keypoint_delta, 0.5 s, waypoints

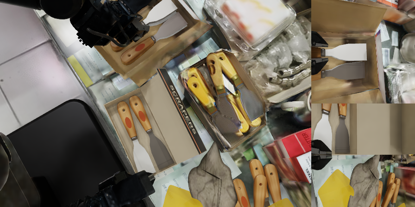R -21 897 -28, 57 77 28, 44 1 -90, 2. L -40 906 355, 34 88 34, 60 7 -80, 21. Camera 951, 0 99 17, 100 0 0

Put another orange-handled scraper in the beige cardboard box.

R500500500502500496498500504 L486399470509495491545497462
